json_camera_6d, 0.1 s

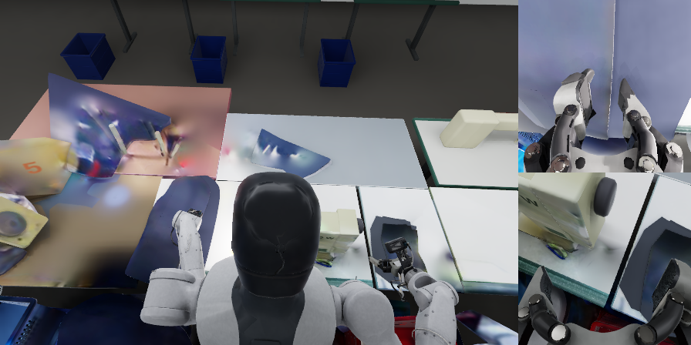R 483 310 1065, -25 -31 92, 95 -28 17, 121. L -337 326 1312, -19 49 85, 93 37 0, 26. Camera 1301, 0 -57 -82
{"right": {"position": [0.483, 0.310, 1.065], "rotation": [-0.202, -0.910, -0.362, 0.946, -0.277, 0.169], "gripper": 0.121}, "left": {"position": [-0.337, 0.326, 1.312], "rotation": [0.311, -0.789, 0.530, 0.931, 0.365, -0.002], "gripper": 0.026}}

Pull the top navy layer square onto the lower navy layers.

{"right": {"position": [0.483, 0.310, 1.065], "rotation": [-0.202, -0.910, -0.362, 0.946, -0.277, 0.169], "gripper": 0.121}, "left": {"position": [-0.342, 0.326, 1.312], "rotation": [0.326, -0.776, 0.540, 0.925, 0.379, -0.015], "gripper": 0.020}}
